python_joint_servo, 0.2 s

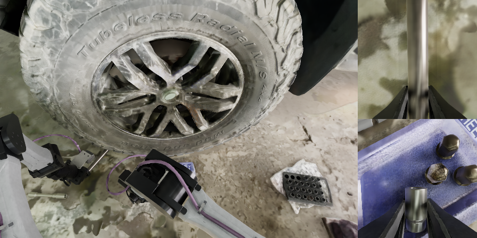R joints 55 177 103 -13 33 83, 316 65 29, 47 -27 -84, -49 -87 0, 23. L joints 33 168 83 4 18 60, 359 400 33, 29 -18 -94, -48 -88 2, 21. Camera 45 -3 872, 59 -1 -81, -1 -100 1
right.servo_j([0.963, 3.094, 1.802, -0.220, 0.574, 1.450])
right.gripper.move(0.023)
left.servo_j([0.575, 2.935, 1.443, 0.073, 0.317, 1.045])
left.gripper.move(0.021)

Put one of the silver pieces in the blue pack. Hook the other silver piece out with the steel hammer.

right.servo_j([0.950, 3.108, 1.821, -0.221, 0.591, 1.437])
right.gripper.move(0.000)
left.gripper.move(0.000)
